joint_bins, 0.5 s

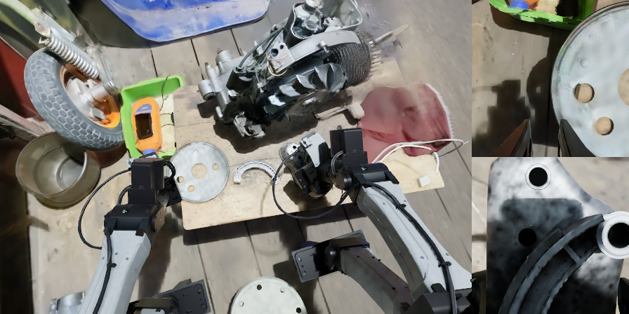R joints -10 69 35 -36 -9 -26, 243 -246 46, 35 9 -93, 30 -96 2, 98. L joints -18 80 48 -35 -8 -20, 300 161 74, 41 2 -91, 7 -100 0, 21. Camera 144 1 750, 26 -7 -96, -28 -96 0

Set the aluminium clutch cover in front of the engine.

128 128 128 128 128 128 255 128 128 128 128 128 128 53
